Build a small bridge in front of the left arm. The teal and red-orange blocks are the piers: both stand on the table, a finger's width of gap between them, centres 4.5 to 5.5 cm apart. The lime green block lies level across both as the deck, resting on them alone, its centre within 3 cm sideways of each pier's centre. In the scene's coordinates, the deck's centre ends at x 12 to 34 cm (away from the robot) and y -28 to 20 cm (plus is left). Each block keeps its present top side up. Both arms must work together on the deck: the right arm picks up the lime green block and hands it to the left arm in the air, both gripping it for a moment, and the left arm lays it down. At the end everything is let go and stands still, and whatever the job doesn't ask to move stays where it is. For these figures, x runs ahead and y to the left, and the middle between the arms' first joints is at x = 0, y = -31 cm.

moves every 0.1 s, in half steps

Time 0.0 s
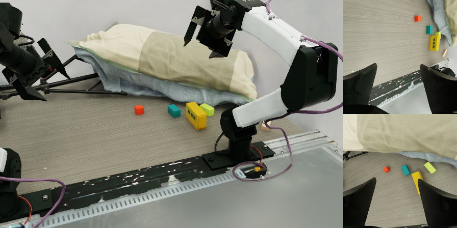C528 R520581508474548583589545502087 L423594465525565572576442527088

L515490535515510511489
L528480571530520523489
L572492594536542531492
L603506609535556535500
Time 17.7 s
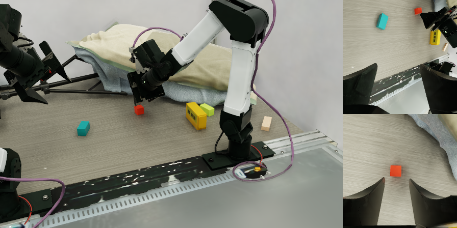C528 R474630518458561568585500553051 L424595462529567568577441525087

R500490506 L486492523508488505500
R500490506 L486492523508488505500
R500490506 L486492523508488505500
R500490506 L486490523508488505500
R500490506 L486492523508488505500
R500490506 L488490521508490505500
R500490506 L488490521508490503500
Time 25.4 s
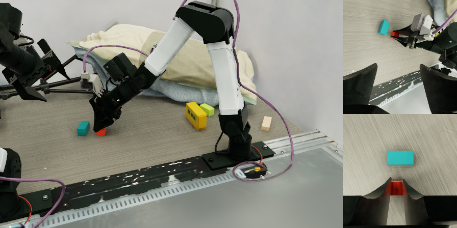C528 R439638487421561503505501600024 L423594464525566571576442527087

R487490509504502504490
R489492509
R489492507
R489492507
R489492507
R489492507
R489492507
R491492507
R491490507
R491492507
R492492505
R492492505
R494494505
R494494505
R494494505
R494494505
R494494505
R494494505
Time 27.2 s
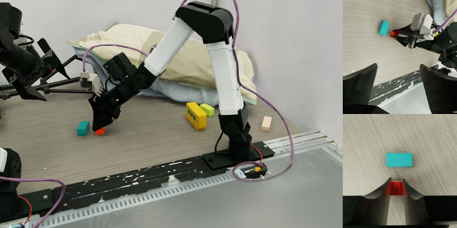C528 R438637488420560504506501600024 L423593464525566571576442527087

R496494504
R498498502
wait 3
R496500504
R491500507500498502490
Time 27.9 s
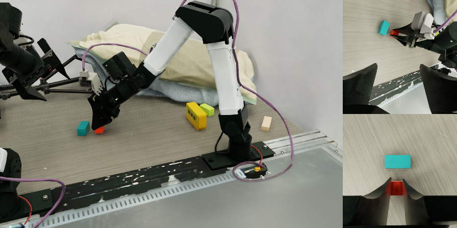C528 R438637489420559505506500600024 L423593464525566571576442527087

R491500507
R496500506
hold
R500496500
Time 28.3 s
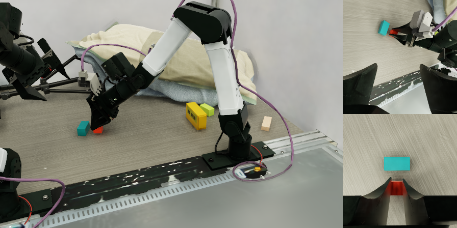C528 R437637489420559505506500600024 L423593464525566571576442527087

R500496500498498502538
R500496500498498502538
R500496500498498502531
hold
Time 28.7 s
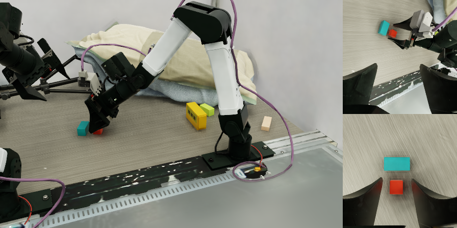C528 R437637489419559505506500600061 L423593464525566571576442527087

hold
hold
hold
R527494492493502485500
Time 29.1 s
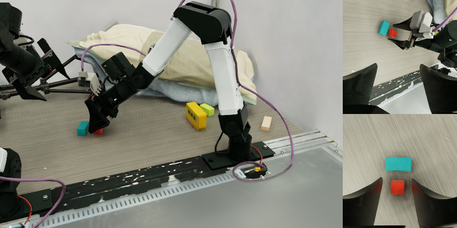C528 R437637488419559504505501600061 L423593464525566571576442527087

R553492484489504469500
R546428504495514484500
R530360527506526504500
R575380538507536509482
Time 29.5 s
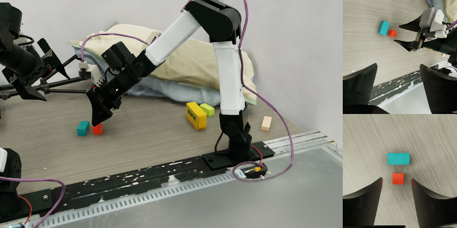C528 R440626489421561506509501600059 L423593464525566571576442527087

R625430539504544502482
R678502531495548488486
R705556519488550475500
R702564511486548475500
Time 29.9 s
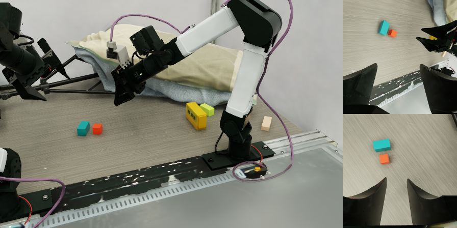C528 R458617494421557522526500597043 L423593464525566571576442527087

R696554508486546479500
R688544506487542483500
R683542501485540485500
R673542500487536489500
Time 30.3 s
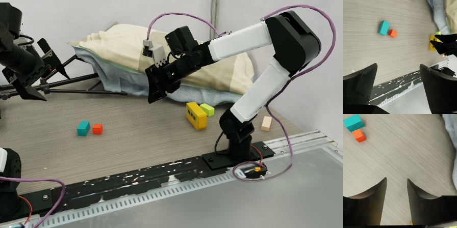C528 R488618500430558541551501586043 L423593464525566571576442527087

R663542500487532491500
R652540505489530493500
R642536508490528495500
R636524525500532496500
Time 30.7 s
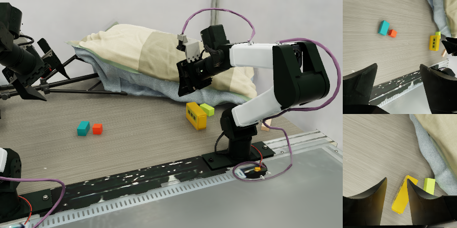C528 R512616508441554559571499571043 L423593464525566571576442527087

R631510543512534497500
R628530549508540497500
R628554549500544494500
R577590520484526497500
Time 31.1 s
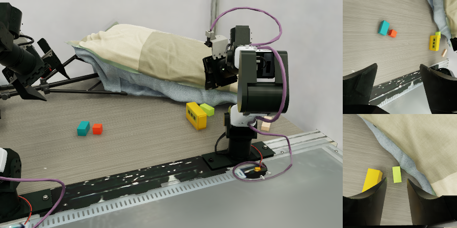C528 R533615516458550576586494551043 L423593464525566571576442527087

R525608492474508500500
R490582479478494502500
R486552479486494503500
R491524489496496502500
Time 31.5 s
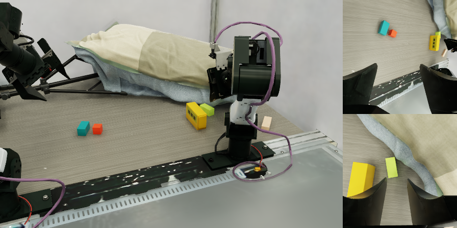C528 R537626517462558572589500546043 L423593464525566571576442527087

R491520489
R491522487
R491524483494496501500
R491526483492496501500
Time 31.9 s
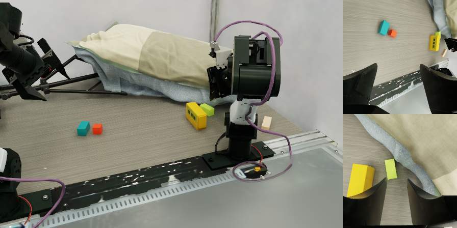C528 R537625517462557573588499547043 L423593464525566571576442527087

R492526481492496501500
R493526483492496501500
R493526483492498501500
R493526483492498501500
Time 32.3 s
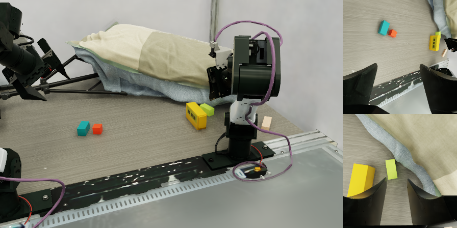C528 R537625517461557573588499547043 L423593464525566571576442527087

R493526483492498499500
R493526483492498499500
R492520501502500500500
R492514521510500499500
R485544507500498500500
R479574484486496501500
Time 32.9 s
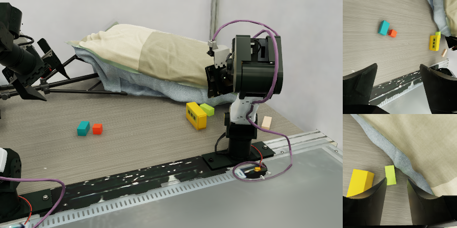C528 R535625520460553575587496550043 L423593464525566571576442527087

R482576472480498500500
R490556473484502501500
R499528486492504499500
R501520490494504500500
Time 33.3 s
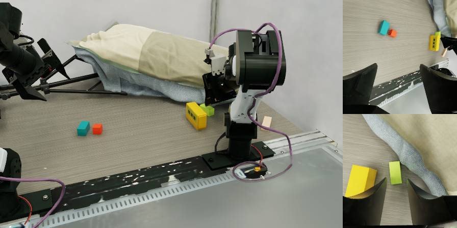C528 R533631518458557571586499551043 L423593464525566571576442527087

R501524486492504499500
R501524484492504499500
R501526484492504499500
R501526484492504499500
R499526484492504499500
R499526484492504501500
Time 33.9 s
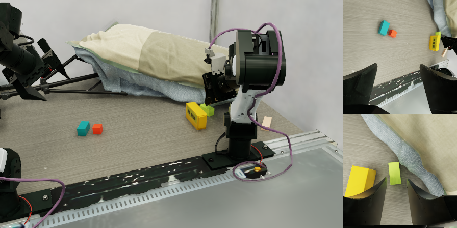C528 R534631519458556572586498551043 L423593464525566571576442527087

R500526482490504501500
R500528482490504501500
R500528482490504501500
R500528482490504499500
R502526498498506500500
R503524514506510499500
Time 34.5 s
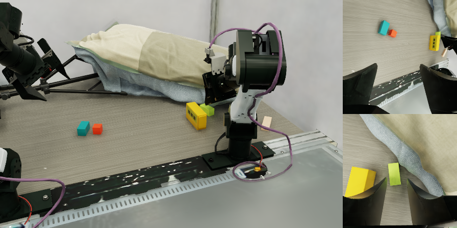C528 R534630520459555573586498551043 L423593464525566571576442527087

R499544510500508500500
R492562497494506500500
R492570481484504501500
R492572471480504500500
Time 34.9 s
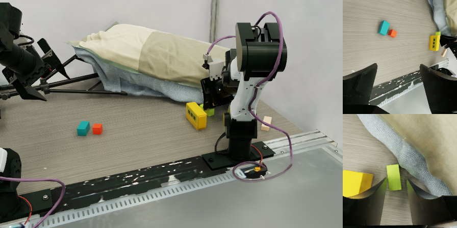C528 R532637521459557572586499550043 L423593464525566571576442527087

R496552474484504501500
R500538478488504499500
R500526480492504499492
R500524482492504499492
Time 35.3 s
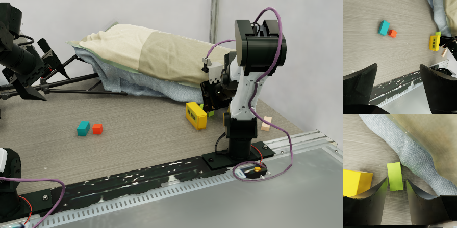C528 R532639520459558570587500550038 L423593464525566571576442527087

R500526480492504499495
R502526478492504499500
R502526478490504499500
R500528476490504499500
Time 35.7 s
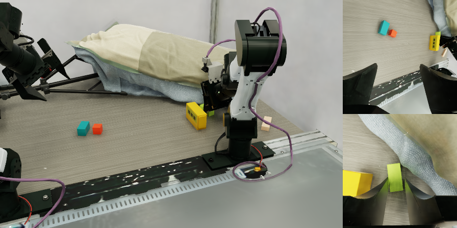C528 R532639521459558571587500550035 L423593464525566571576442527087

R500528478490504499477
R502528478490504499477
R502528478490504499483
R502528478490504499489
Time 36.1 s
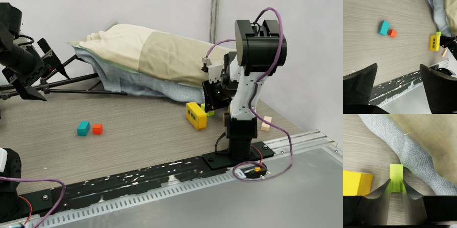C528 R532639521459558571587500550024 L423593464525566571576442527087

R502528478490504499489
R502526478490504499489
R499526444476496502490
R496524409460490503490
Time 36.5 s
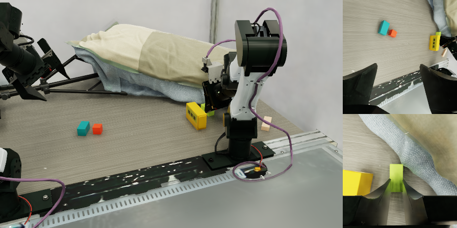C528 R532639519459559570586501550023 L423593464525566571576442527087

R485502390459478505490
R475478388465466509490
R468432423487456507490
R463394457508450505490
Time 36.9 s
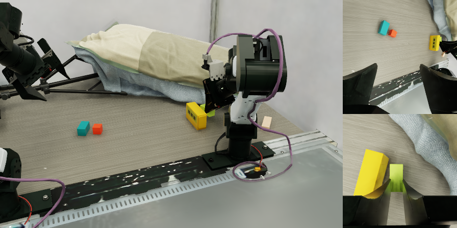C528 R530632510450562561580505560024 L423593464525566571576442527087

R435388491514446499490
R411400511516446495490
R372436499510448497490 L482526495475476508465
R351462486506452500490 L465550487449450514465
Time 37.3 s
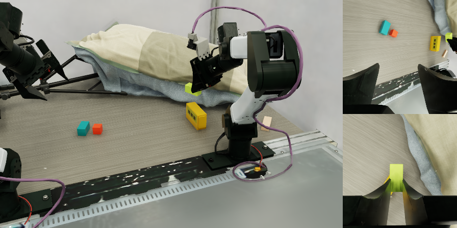C528 R515616511434556550558496581024 L422594464521568570576443532066

R342478471506462502490 L482556499425442512474
R336474470507472507490 L501558508409440508500
R332476470507478509490 L518548524404438496500
R330482468503482510490 L528536530403432486500
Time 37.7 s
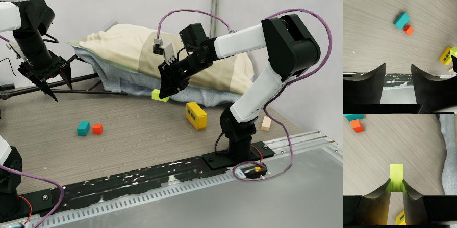C528 R492617503424557532537497593024 L424601469507590543568464564052

R334492466501486508490 L530528553414424473500
R334496464500488506490 L536522575423418463500
R341500461500490504490 L529542587439422465500
R347504457498488502490 L523558590450428470500
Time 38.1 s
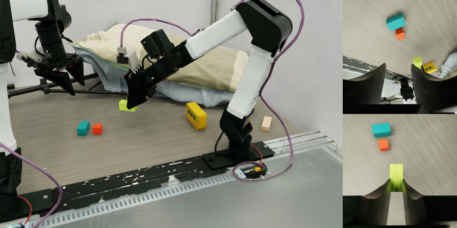C528 R463621492422560516520500598024 L430607488511599510534487593052

R378500468500492502490 L525560538461450481500
R406498476500494502490 L531550495467470489500
R446490494 L525526470476484494500
R472484502501504506490 L517512467482492497500
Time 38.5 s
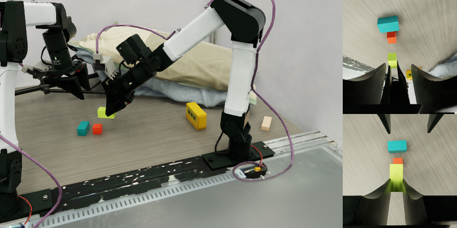C528 R450624487421561510514501599024 L433613494515599503518495598052

R487484507501506506490 L511512469484496497500
R491484507502506504490 L505512468484496499500
R492486505 L503514468484496499500
R494488505 L503514468484498499500
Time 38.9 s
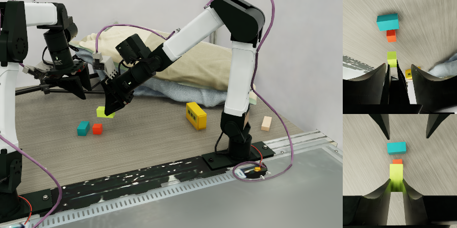C528 R450623487421560511515501599024 L434613494516599502517495598052

R494488503 L503514468484498499500
R492486503 L501514468484498499500
R492488503 L501514468484498499500
R492486503 L503514468484498499500
R492486503 L501514468484498499500
R492488503 L501514468484498499500
R492486503 L501514468484500499500
R492486503 L503514468484500499500
R492486503 L514522471486498495500
R492486503 L526530474487496493500
R492488503 L535544469485496493500
R494488501 L539548465483496493500
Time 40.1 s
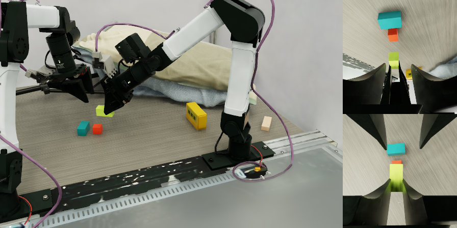C528 R449623488421560512516501599024 L437616492518598500516497599052

R496492502 L539552463482498495500
R498496500 L537552463484496497500
R498496500 L535548465486498499500
R498496500 L535546465486498499500
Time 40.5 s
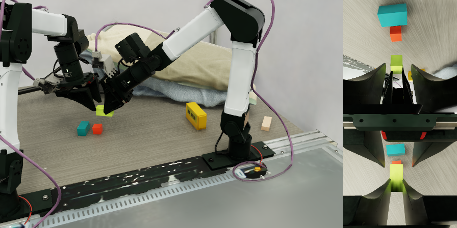C528 R449622488421560512516501599024 L442622489519598497516499599052

R498494500 L529538466486498501500
R498496500 L523538462484500501500
R498496500 L513532465484498501491
R498496502 L505526468484498501491
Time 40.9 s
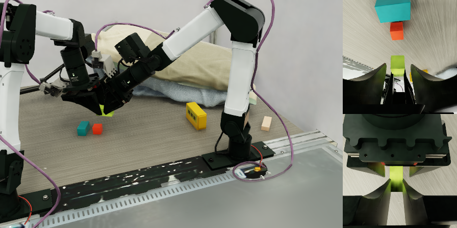C528 R449622488421560513516501599024 L446624488519598497517500598051

R498496500 L500520472486498501493
R498496500 L498518474486498501500
R498496500 L498518472486498501500
R498496502 L498518472486498501500
R498496502 L498516472486498501490
R498496502 L498516472486498501490
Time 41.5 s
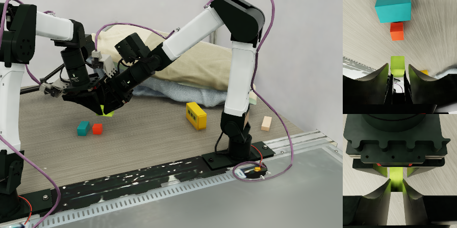C528 R449622488421560513516501599024 L446625488518598497517500599042

R498496502 L498516472486498501493
R498496500 L498516472486498501500
R500496500 L498516472486498501500
L498516474486500501500
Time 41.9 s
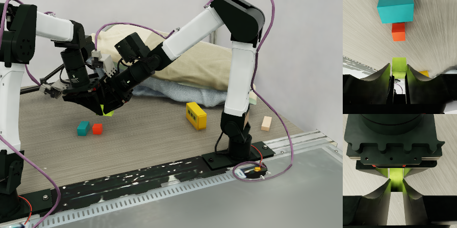C528 R449622488421560513516501599023 L446626487518598495516502599035

L500512478488500501478
L499506484492500499478
R502498504 L499504484494500501484
R501496506 L500502482494502501490
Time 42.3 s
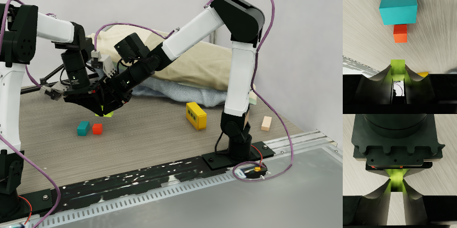C528 R449622487421560512516502599023 L446626487519598494516503599024

R501496506 L498502482494502501490
R500496506 L498502482494502501490
R500496506 L498502482494502501490
R500496506 L498502482494502501490
R500496506 L498502482494502501490
R500496506 L497502484494502501490
R500496506504500502525 L497500486494502501490
R498494506504500502525 L497500486
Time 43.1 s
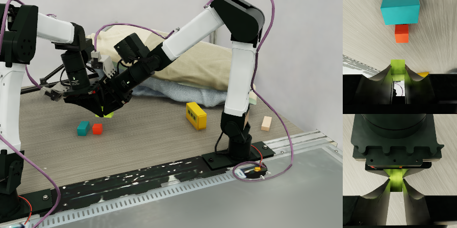C528 R449622486421560512516502599036 L446627486519598492516505599024

R498494506504500502521 L497500488
R500498502
L501496506
L501496506
L501496506
R548516484495492488500 L501496506
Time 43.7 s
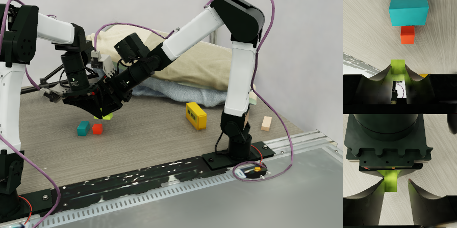C528 R449622487421560512516502599047 L446627484518598490516508598024

R595536464488486475500 L501496506
R617510466492490479500 L477490512508502503490
R629490471493494485500 L450484520512504505490
R600476480496498496500 L427488536518496505490
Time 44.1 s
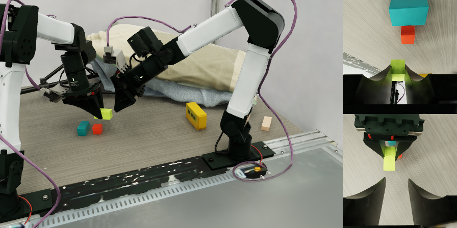C528 R460616486421559513515499599047 L445627484518598490517507598024

R569474486498500500500 L407492552524488504490
R546508484495498494500 L422506540518488503490
R534538479491496487500 L448514524512492503490
R530552478487496483500 L477504516512498501490
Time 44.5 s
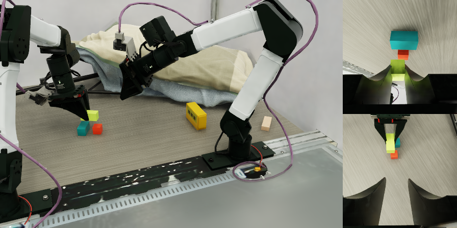C528 R464609487417554516517497599047 L434631487517598491510507599024

R528552478487496483500 L489496515512500501490
R526548480489496485500 L493490517514502501490
R526546480489496485500 L492488519514502501490
R526546482489496485500 L493486517514502501490
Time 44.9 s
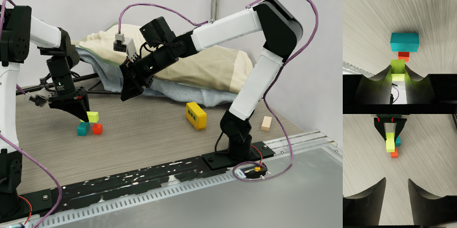C528 R464609487418555516517497599047 L434631487517598491510507599024

R526546482489496485500 L493486517512502501490
R524546482489496485500 L493486515512502501490
R524546480489496487500 L493486515512502501490
R524546480489496487500 L493486515512502501490
R524546480489496487500 L493486515512502501490
R522544480489496487500 L493486515512502501490
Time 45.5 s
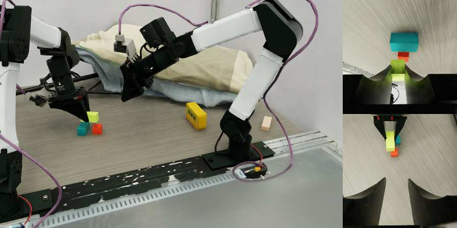C528 R464610487418555516517497599047 L434631487517598492510507599024

R522542482489496487500 L493486515512500501490
R519536484491496489500 L493486513510500501490
R517530485493496489500 L493490509508500501490
R515528487493496489500 L494494505
